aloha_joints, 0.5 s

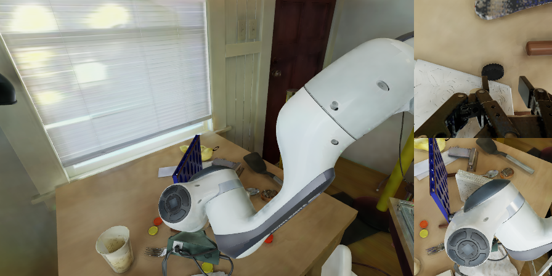R joints 31 50 -13 -90 -33 128 123, 668 120 41, 13 -56 -82, 98 21 1, 41. Camera 429 522 601, 42 -78 -47, -89 -45 -7
[0.541, 0.875, -0.233, -1.568, -0.571, 2.232, 2.151, 0.47]

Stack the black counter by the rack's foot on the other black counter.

[0.365, 0.526, -0.061, -1.851, -0.354, 2.351, 1.767, 0.59]
